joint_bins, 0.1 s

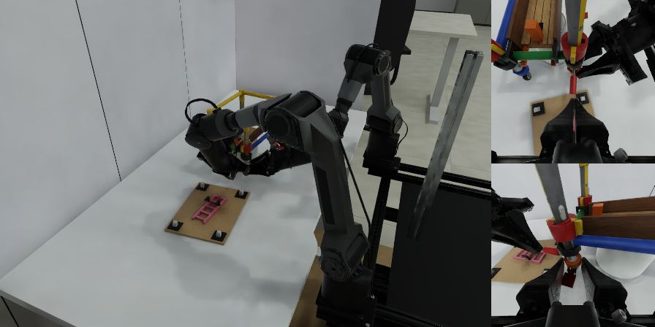R joints 68 118 -52 64 -54 -17, 315 30 56, 89 26 -36, 21 -96 -17, 30. L joints -14 108 -75 -36 62 100, 336 109 75, -7 -52 -85, -99 11 1, 0. Camera -31 842 643, 34 -77 -55, -91 -41 0

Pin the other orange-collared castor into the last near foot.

128 128 128 128 128 128 49 126 128 127 128 127 126 0
